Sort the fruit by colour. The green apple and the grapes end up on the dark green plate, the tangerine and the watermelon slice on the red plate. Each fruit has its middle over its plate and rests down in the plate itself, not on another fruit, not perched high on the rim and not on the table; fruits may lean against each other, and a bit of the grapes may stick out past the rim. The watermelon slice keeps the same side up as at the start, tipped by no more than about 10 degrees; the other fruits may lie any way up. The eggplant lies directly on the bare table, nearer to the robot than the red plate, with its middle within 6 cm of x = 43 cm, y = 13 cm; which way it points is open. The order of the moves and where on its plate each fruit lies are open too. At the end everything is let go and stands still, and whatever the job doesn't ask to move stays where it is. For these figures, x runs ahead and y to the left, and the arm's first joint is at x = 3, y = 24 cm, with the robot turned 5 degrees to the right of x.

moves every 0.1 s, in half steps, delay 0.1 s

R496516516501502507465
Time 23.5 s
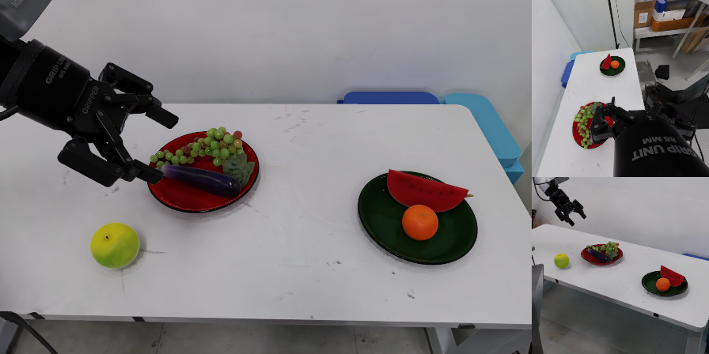C548 R469579326572569503495509401084e339563323

R492532532502504513465
R491544543502504517477
R489548546501504519494
R489550546502504522500
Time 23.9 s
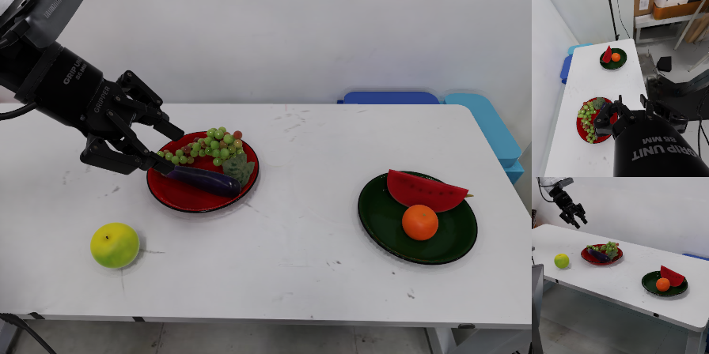C548 R467586333566575502491511401050e342562325

R489550546504504522500
R490548545503506524500
R489548546503506524500
R491548547505506525500
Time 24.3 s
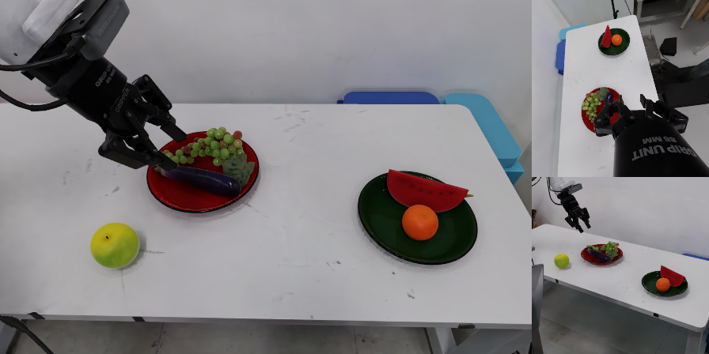C548 R464597344551586503485512402049e350558330

R490550545505506525500
R490550545506508523500
R490548545506506523500
R489548546505506525500
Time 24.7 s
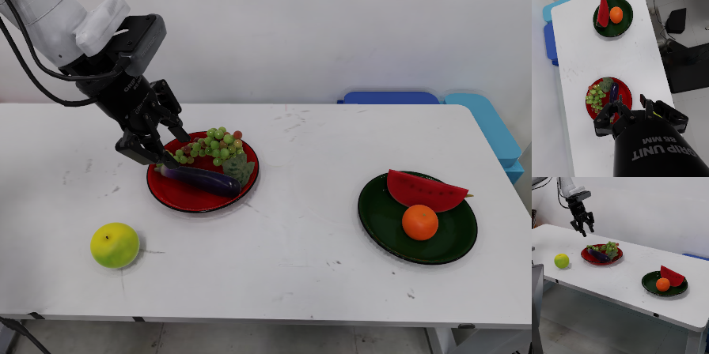C548 R461607354535593505479513403049e359555335

R490548545505506525500
R490550545506506523500
R490550545507506522500e541480513
R491546543506504519500e537480508
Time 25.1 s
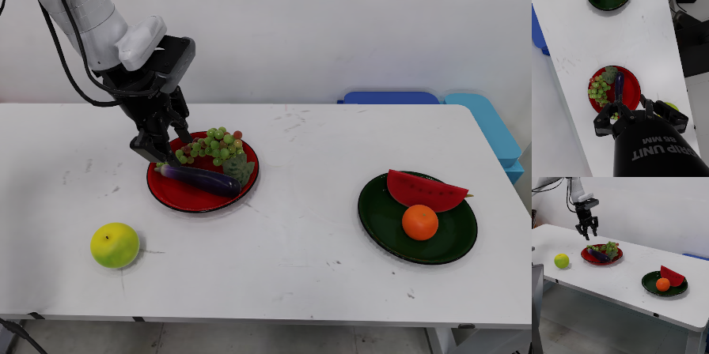C548 R458617364519598508472513405049e368553339

R492534537505504516500
R494526528504504514500
R497518514503502508500
R498514512502502505500
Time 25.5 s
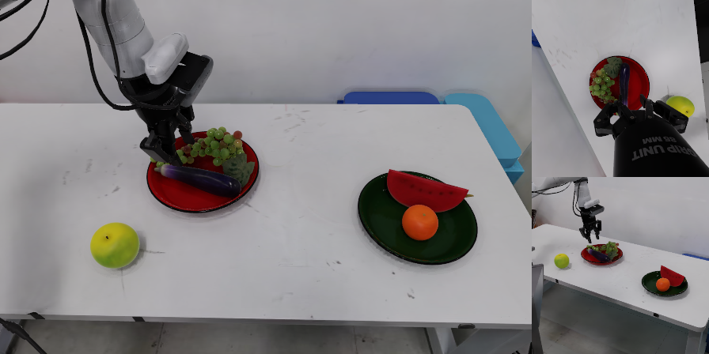C548 R457622370511599511469514406049e373551341

R496516516502502505500
R497516514502500505500e508486497
R497514510e507484495
R497506510503502504500
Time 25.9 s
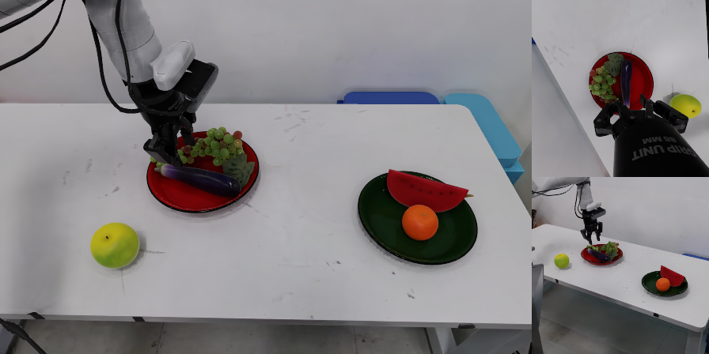C548 R456625372507599512467514406049e375550341

R497506510
R500508509501500503500
R498510508500500504500
R498508508
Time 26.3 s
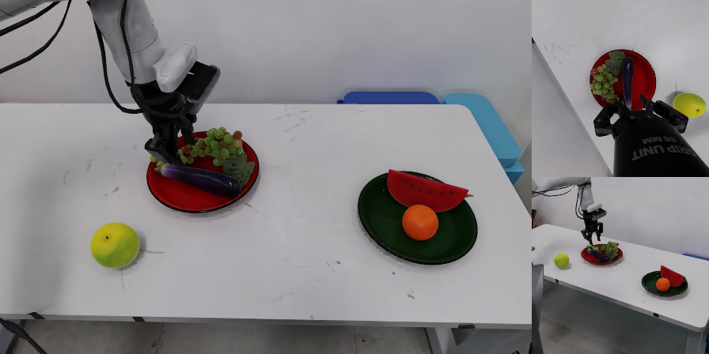C548 R456627374505599513466514407049e376549341

R500504504
Re500492496
Re500492496
hold
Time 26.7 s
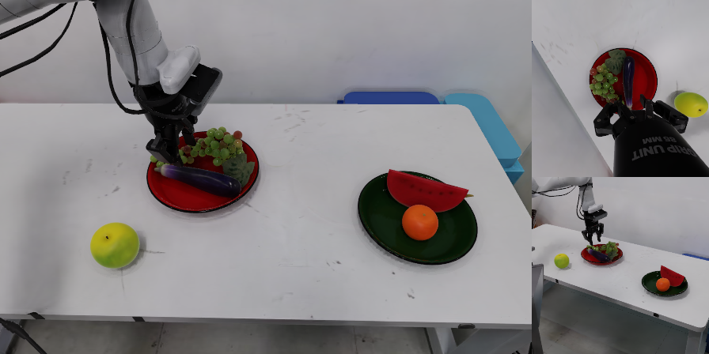C548 R456627375504599513466513407049e377548341

hold
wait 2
R502518496503502499500
R505538491505504498500
R503554495508506497500
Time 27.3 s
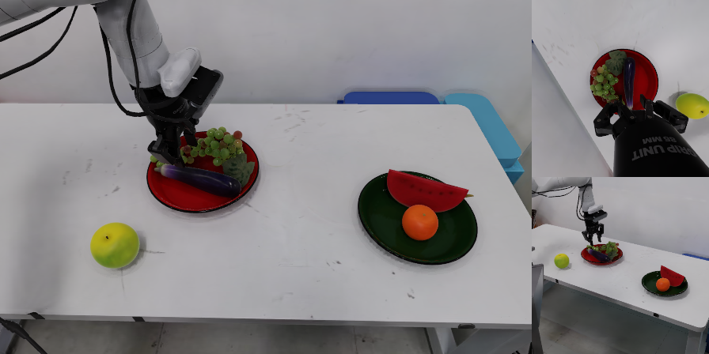C548 R457629374505599514465515408049e376549341

R501560503508506497500
R496538503
R498532504
R503534508503502499500
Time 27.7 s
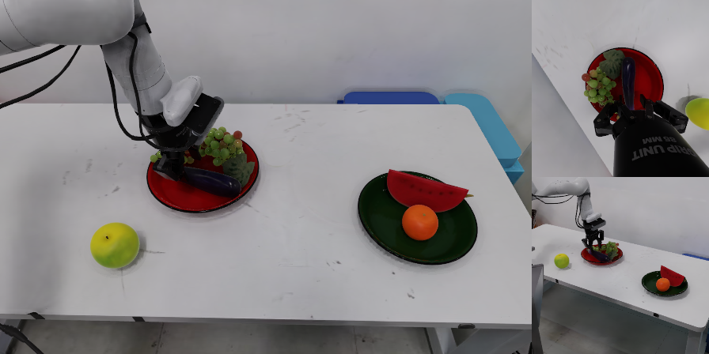C548 R457638375507598518463520409049e373553342

R500540504
R497524501
R499520502
R501520503
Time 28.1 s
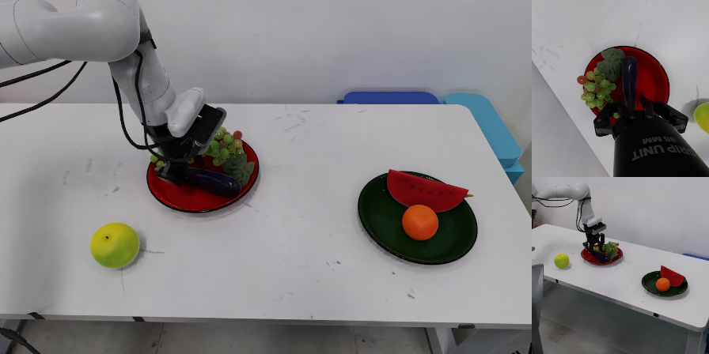C548 R458644376508598520462521410049e372556343

R499522502
R499518502
R499514502
R499514502
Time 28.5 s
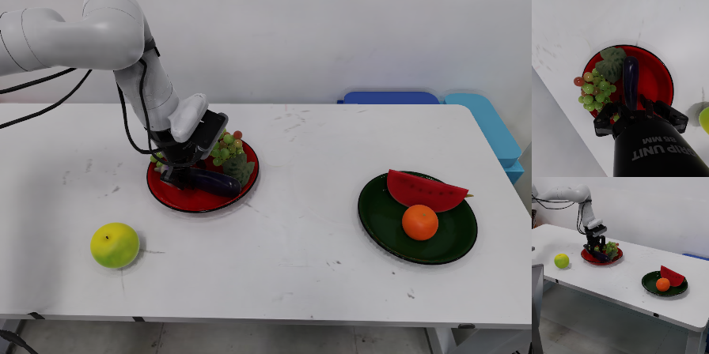C548 R458647377508598519462521410049e373557343

R499514502
R497514501
R497510501
R498506499
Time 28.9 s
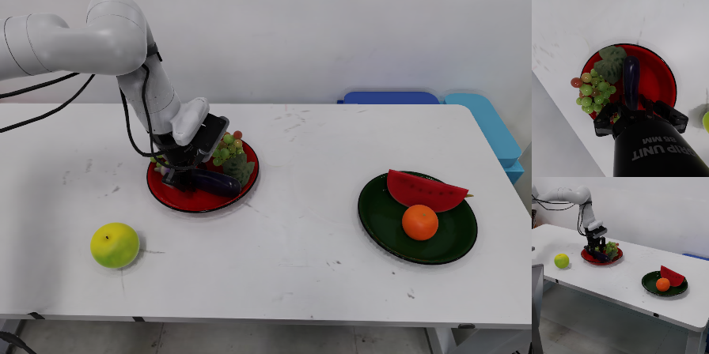C548 R458649377508598519462521410049e373558344

hold
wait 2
R498502499500500500493
R500502500500500500493
R500500500500500500487
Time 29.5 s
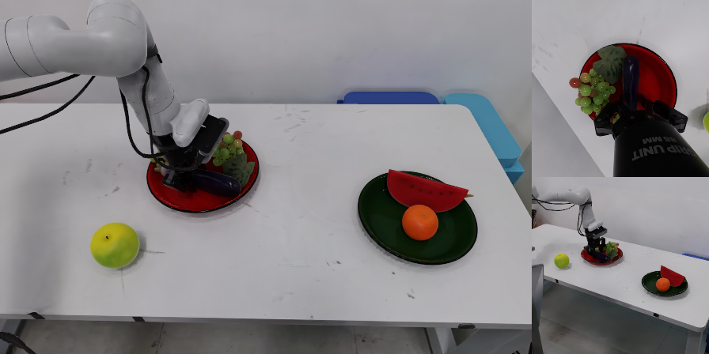C548 R458650377508598519462521410045e373558344

R500500500500500500487
R500500500500500500487
R500500500500500500487
R500500500500500500487
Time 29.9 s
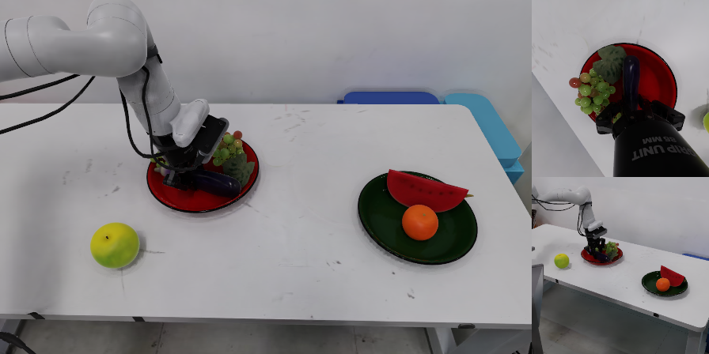C548 R458650377508598519462521410035e373558344

R500500500500500500487
R500500500500500500487
R500500500500500500493
R500500500500500500493
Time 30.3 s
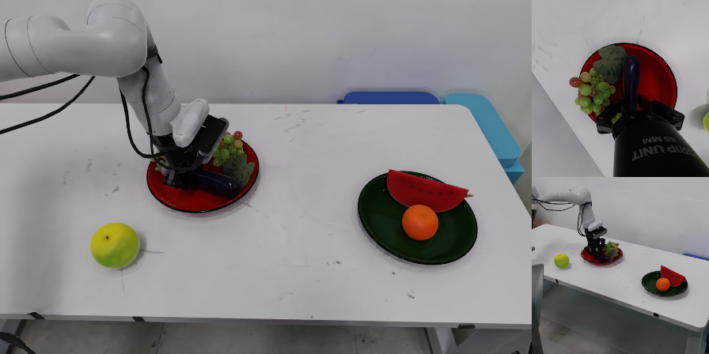C548 R458650377508598519462521410033e373558344

R498478495500500500493
R497456489
R511444479
R523446469
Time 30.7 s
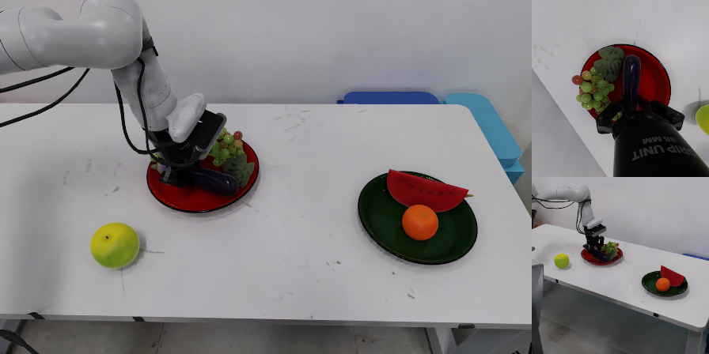C548 R458644374507598519462520410033e373555343

R533458459
R539468453
R542478450
R542482450
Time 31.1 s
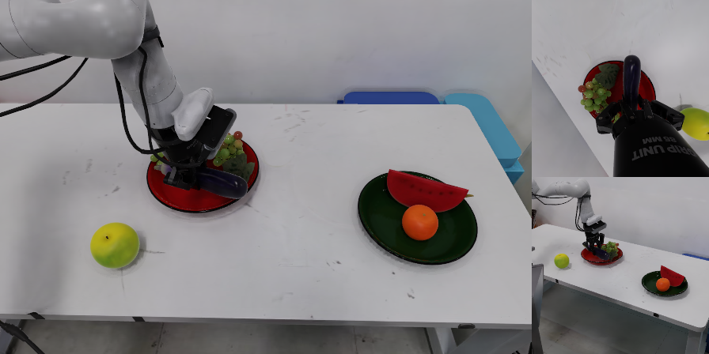C548 R465637365507598519463520409033e379549342

R543486448
R545488449
R547492450
R547494450
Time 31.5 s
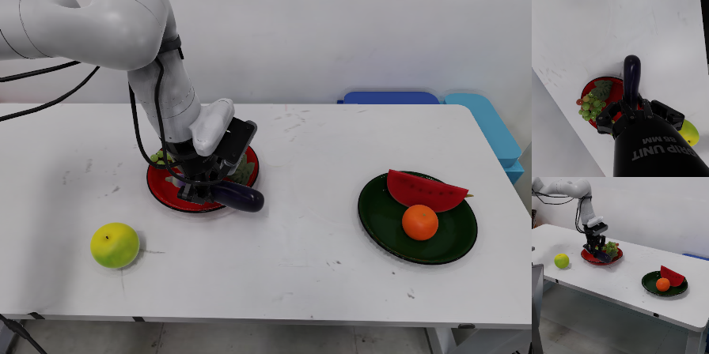C548 R472636356507598519463520409033e386545342

R546494447
R546496447
R545498449
R545500449
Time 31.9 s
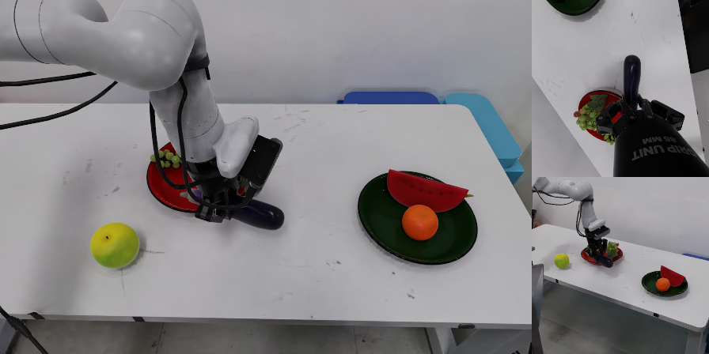C548 R482635344507598519463520409033e398539342

R546500447
R546502447
R545506449
R545508449
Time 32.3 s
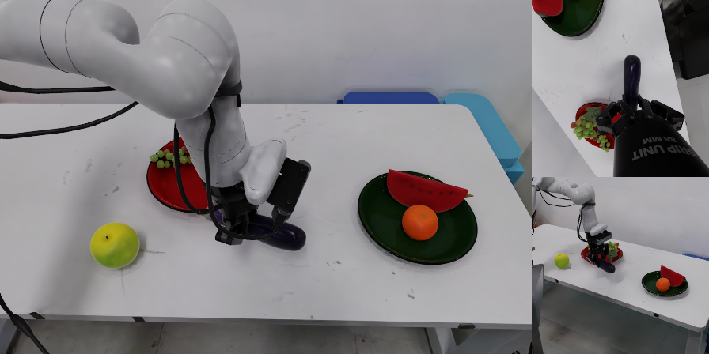C548 R490636335507598519463521409033e408536341

R545512449
R543516448
R526512468
R519518476
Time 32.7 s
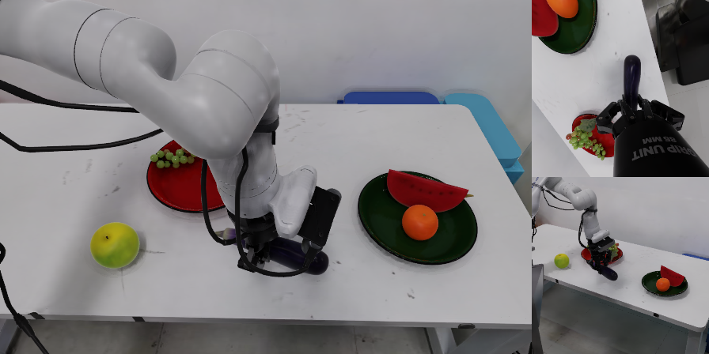C548 R499639325507598519462521410033e420533339

R519524476
R520528475
R512516486
R503516495
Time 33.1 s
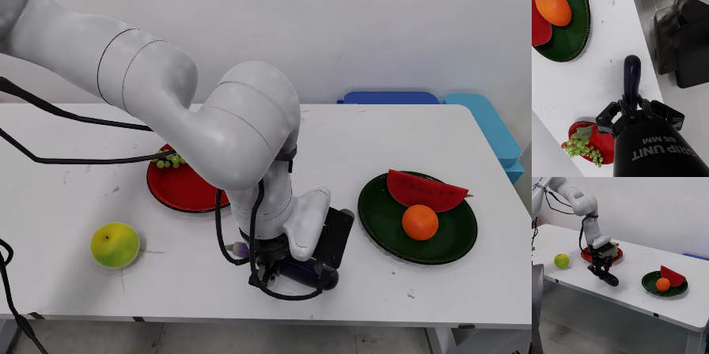C548 R502643321508598519462521410033e425534339

R501520498
R499522497
R502516496
R501512498
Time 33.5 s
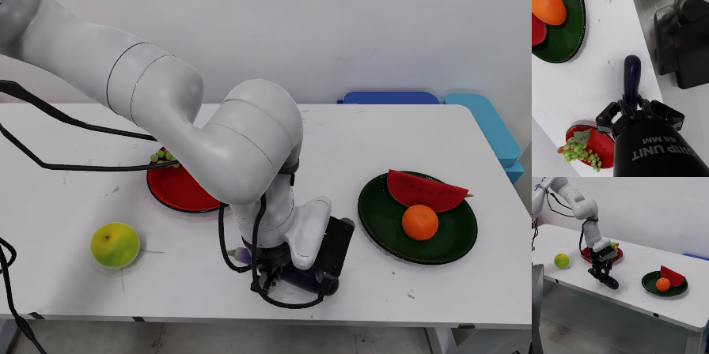C548 R502646321508598519462521410033e427535339

R501512498
R501512498
R501512498
R501510498
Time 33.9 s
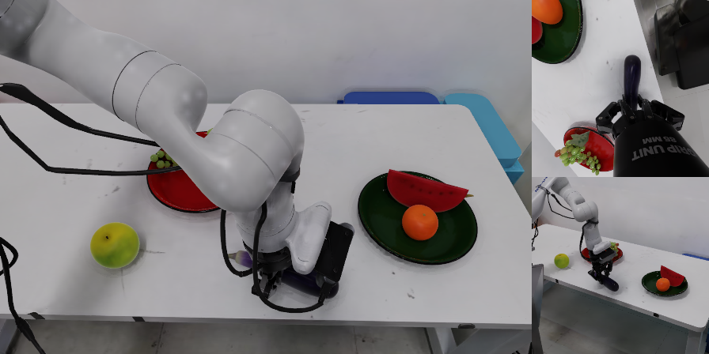C548 R502649321508598519462521410033e428536340

R501506498500500500525
R500502500500500500525
R500500500500500500517
hold
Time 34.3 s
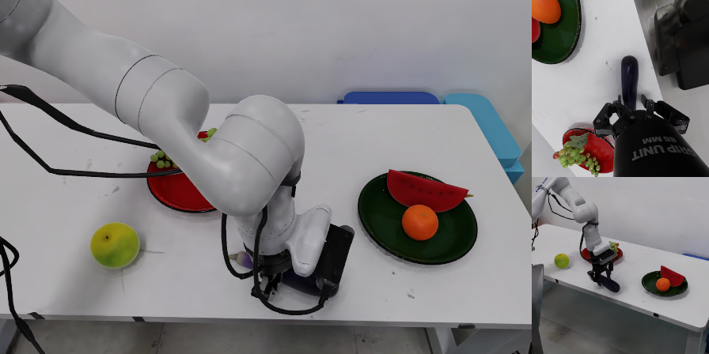C548 R502650321508598519462521410057e429537340

hold
hold
hold
hold
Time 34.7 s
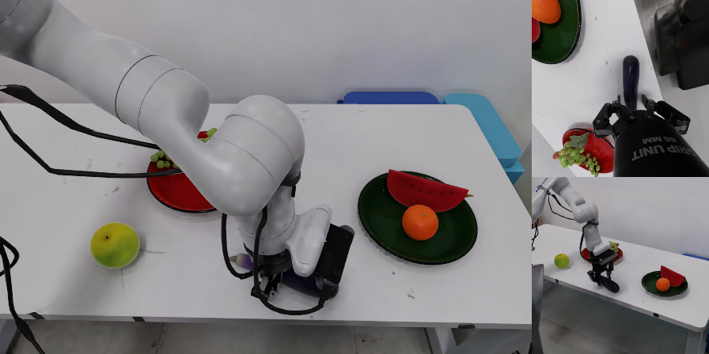C548 R502650321508598519462521410057e429536340

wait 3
R498478495
R496454491
R512432495501506498500
R525424500500512500500
R544438507498512499520
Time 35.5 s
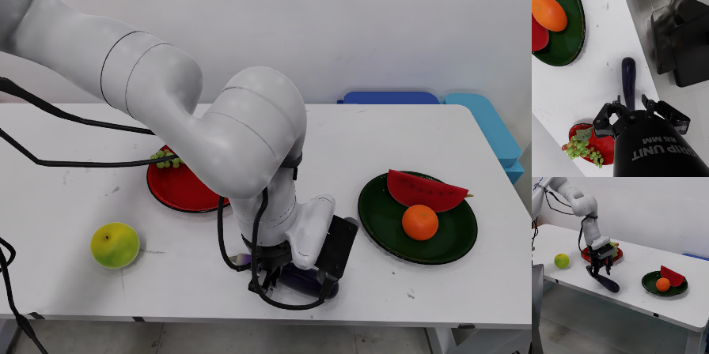C548 R504638319507598519457520412057e428533338

R554454513498510499520
R560470516498510499512
R564478516498512499500
R565486518497512501500
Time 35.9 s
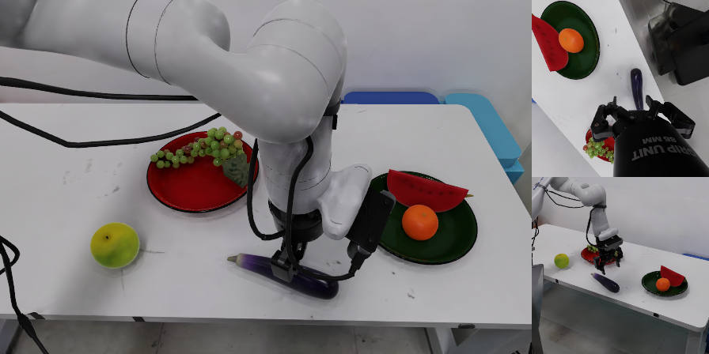C548 R514631322509598517451519415077e432532336

R566490521497512501500
R566496521497514501500
R565498518497514501500
R565500518497512501500
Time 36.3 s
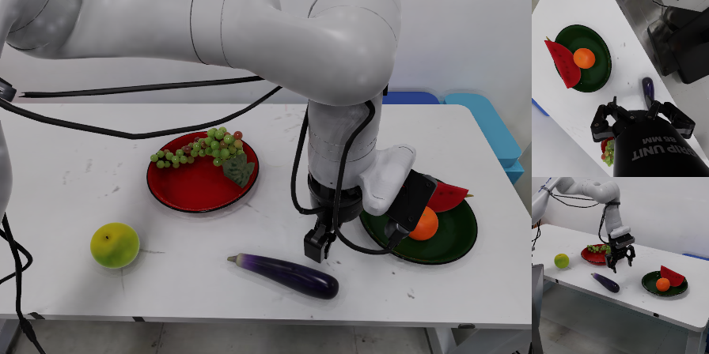C548 R529629328510598514441517421077e442536336

R567500519497512501500
R566502521497514501500
R566502521498514499500
R567502519498512499500
